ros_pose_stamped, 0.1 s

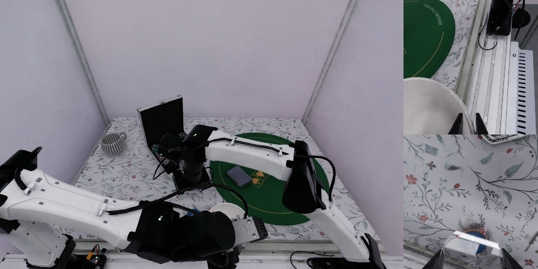R 205 63 103, 9 12 -99, 39 -92 -8, 56. L 19 -73 153, 23 -72 -66, -97 -21 -11, 13. Camera -161 16 656, 76 1 -64, 1 -100 0
right_pose: {position: {x: 0.2053, y: 0.0629, z: 0.1032}, orientation: {x: -0.978, y: -0.194, z: -0.058, w: 0.052}}
right_gripper: {position: 0.0560}
left_pose: {position: {x: 0.0187, y: -0.0727, z: 0.1529}, orientation: {x: 0.693, y: -0.590, z: 0.351, w: 0.220}}
left_gripper: {position: 0.0125}

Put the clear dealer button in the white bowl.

right_pose: {position: {x: 0.1728, y: 0.0335, z: 0.1673}, orientation: {x: -0.977, y: -0.193, z: -0.029, w: 0.088}}
right_gripper: {position: 0.0452}
left_pose: {position: {x: 0.0187, y: -0.0726, z: 0.1529}, orientation: {x: 0.694, y: -0.590, z: 0.350, w: 0.219}}
left_gripper: {position: 0.0000}
